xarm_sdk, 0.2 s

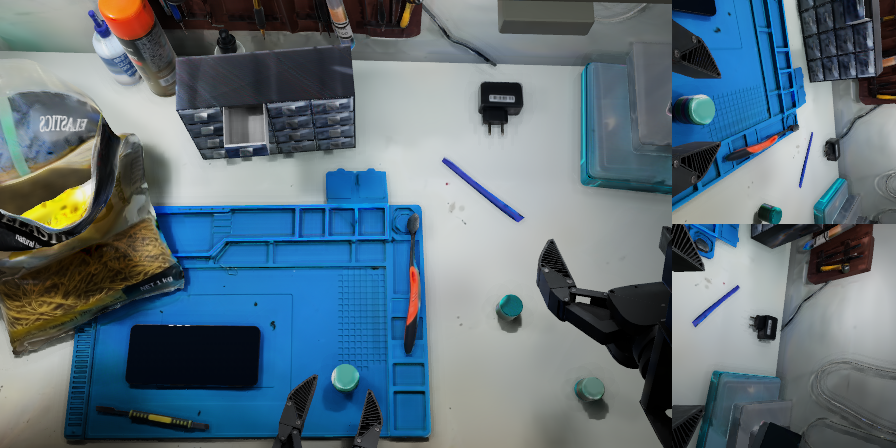R 373 -232 198, 80 11 -59, 15 -99 2, 108. L 211 31 68, 86 -19 -47, -22 -98 0, 60. Camera 157 10 867, 30 4 -95, 5 -100 -3
right.set_servo_cartesian([372.6, -232.1, 198.0, 177.7, -53.8, 10.5])
right.set_gripper_position(850)
left.set_servo_cartesian([210.7, 31.4, 68.4, 179.6, -62.0, -12.3])
left.set_gripper_position(473)

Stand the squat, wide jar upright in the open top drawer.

left.set_servo_cartesian([216.0, 30.7, 60.5, 179.6, -62.0, -12.2])
left.set_gripper_position(394)
